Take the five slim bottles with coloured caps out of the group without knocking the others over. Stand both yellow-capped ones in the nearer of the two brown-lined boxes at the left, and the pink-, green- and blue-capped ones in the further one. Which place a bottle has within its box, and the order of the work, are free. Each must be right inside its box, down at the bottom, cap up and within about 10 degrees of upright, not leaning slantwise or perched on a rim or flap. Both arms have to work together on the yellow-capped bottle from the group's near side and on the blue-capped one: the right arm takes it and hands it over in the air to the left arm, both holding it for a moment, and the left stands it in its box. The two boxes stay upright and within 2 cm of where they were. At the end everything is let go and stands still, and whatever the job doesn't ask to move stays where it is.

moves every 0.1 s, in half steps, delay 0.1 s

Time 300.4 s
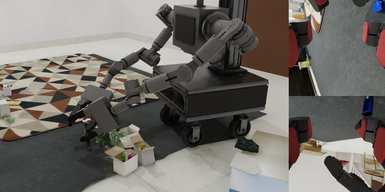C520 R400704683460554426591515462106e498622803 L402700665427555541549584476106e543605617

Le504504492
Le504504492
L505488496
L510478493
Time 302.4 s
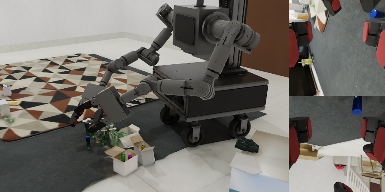C520 R406703681467560427593509465106e496620802 L414683660428556542553583480106e561618598

R516504485504498492500 L516494491510488486500
R517504486502498493500 L514494491510490486500
R515502487502498493500 L514496491509490489500e499494490
R511502488502498493500e484480488 L513496494507492489500
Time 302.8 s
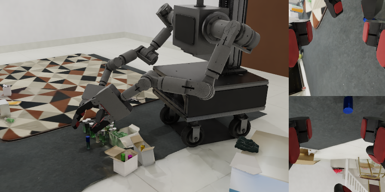C520 R409704678472563428594505467106e494617798 L418682659431560541562578492106e562619598

R508500491e486484494 L506496494505496494500
R506502494501500496500 L506496492505494494500
R505504496 L509496495506492492500
R506504494501498497500 L509496495506492492500
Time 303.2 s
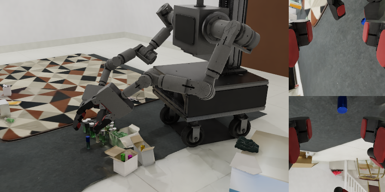C520 R411705676475565429595502468106e492615796 L420681658432561540566575498106e562618597

R506506494503498497500 L509498495506494492500
R506502494 L508496493506494492500
R506502494501500497500 L506498494504494492500
R505504496 L505498494503496495500
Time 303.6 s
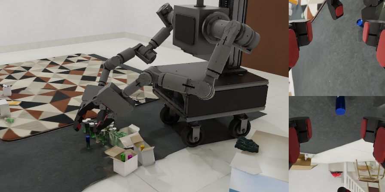C520 R412706675476567429595500469106e491613794 L422681657434564540571570504106e562618597

R503504497 L503498497503498497500
R501504497499498498500 L503496497503496497500
R502504499 L505496494503496495500
R501500496 L503498495503496495500
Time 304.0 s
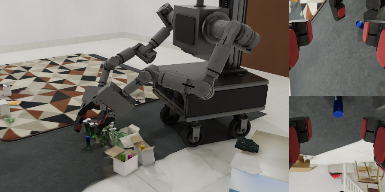C520 R413707675478567430595499469106e491612793 L423680657435565540573568508106e562618597

R499504498 L503500497
R501504497 L503498497503496497500
L503498495
R502502499 L503498495501496497500
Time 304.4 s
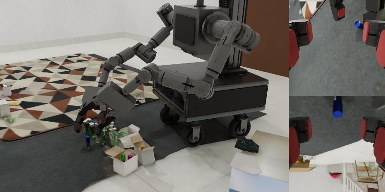C520 R413708675478567429595499469106e490611792 L424680657436566539574566511106e561618597

R502504499 L503498497503496497500
Re493490498 L505500494
R499502498e491488497 L503498495503498495500
R501504497 L503498497503496495500
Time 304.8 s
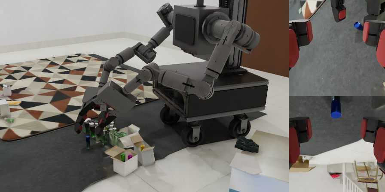C520 R414708674479567429595499470106e490611792 L425679657436566540575564513106e562618597

L503498497
R500502500501500497500 L501498496
hold
hold
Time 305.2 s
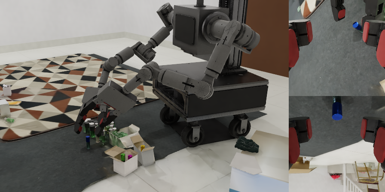C520 R413709675479568430595498469106e489609791 L425679657437567539576563515106e561617597

hold
hold
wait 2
R499512498
R501524496
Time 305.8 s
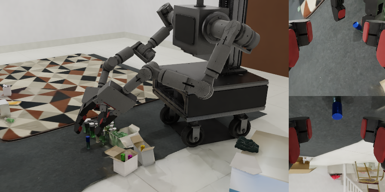C520 R413710674479568430595498469106e489608789 L425679656437567539576563515106e561617597

R504526492e500472454
R503516491e500476465
R500518494
R499524496
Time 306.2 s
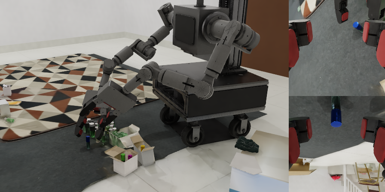C520 R414714674478568430595498469106e489604782 L425679656437567539576563515106e561617597

R499528498
R499522498501500502500
R497512497499496498500
R498512501500498500500e491518518
